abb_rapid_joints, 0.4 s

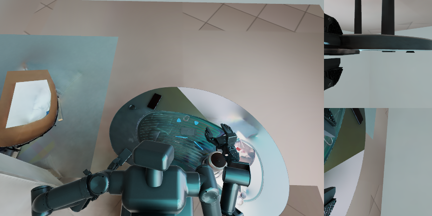R joints 29 -14 -54 -159 -44 58 26, 370 -337 212, 93 25 -28, 25 -97 -1, 82. L joints 67 70 -12 -113 123 -12 -65, 183 260 5, 81 -59 1, -1 1 100, 24. Camera -109 -35 1261, 49 1 -87, 3 -100 0
T_ROB_R: MoveAbsJ [29.1,-13.9,-54.1,-158.7,-44.2,58.3,25.8], vmax, fine, tool0;
T_ROB_R: g_MoveTo 82.4;
T_ROB_L: MoveAbsJ [66.9,70.1,-11.9,-112.7,123.1,-12.1,-64.7], vmax, fine, tool0;
T_ROB_L: g_MoveTo 23.5;

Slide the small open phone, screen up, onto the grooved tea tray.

T_ROB_L: MoveAbsJ [82.1,74.8,-5.0,-113.1,125.7,-17.9,-70.1], vmax, fine, tool0;
T_ROB_L: g_MoveTo 26.0;
